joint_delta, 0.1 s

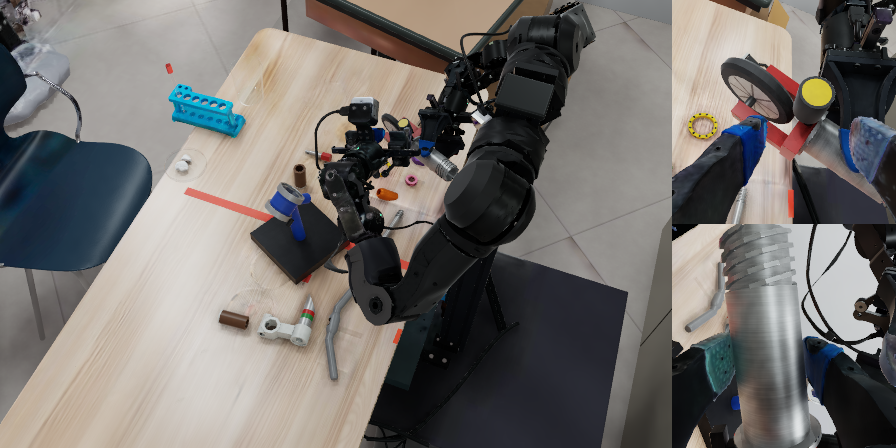R joints -18 61 -23 94 -39 -13 67, 134 -93 214, 1 99 -16, 38 14 91, 35. L joints -28 -26 45 102 -73 -33 54, 203 -86 266, -14 -92 -36, -93 -1 38, 46. Camera -20 739 1240, 21 -52 -83, -93 -38 0

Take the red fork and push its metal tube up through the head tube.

R500501501499503499503465 L527503502521561510456494
